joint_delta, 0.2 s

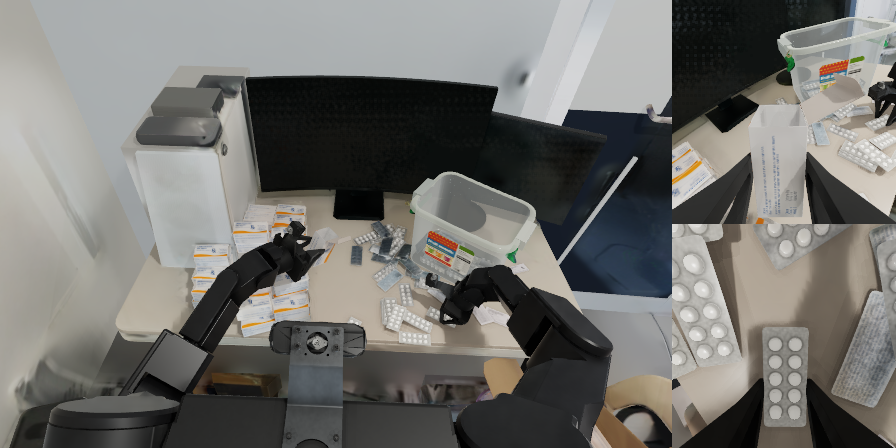R joints -53 35 66 -41 -39 52 37, 523 -301 13, 13 26 -96, 88 -47 -1, 33. L joints 31 -18 -27 87 26 -24 -30, 552 45 230, 68 -68 -26, -73 -67 -16, 39. Camera -124 -22 945, 73 2 -69, 4 -100 1

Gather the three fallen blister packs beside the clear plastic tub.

R497496499501504504493519 L500500500500500500500498
